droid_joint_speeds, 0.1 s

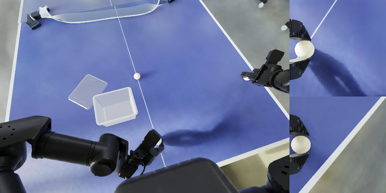R joints -49 -90 76 -78 -123 16 -27, 428 -726 26, 42 -40 -82, -69 -72 0, 39. L joints -88 32 -125 -139 102 13 55, 220 -72 26, 29 -48 -83, -85 -53 0, 39. Camera 148 12 747, 41 -12 -91, -27 -96 0

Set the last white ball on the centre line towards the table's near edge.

[0.01, 0.01, 0.00, 0.03, 0.00, 0.00, 0.05, 0.52, 0.01, 0.00, -0.02, 0.01, -0.06, 0.01, -0.01, 0.52]
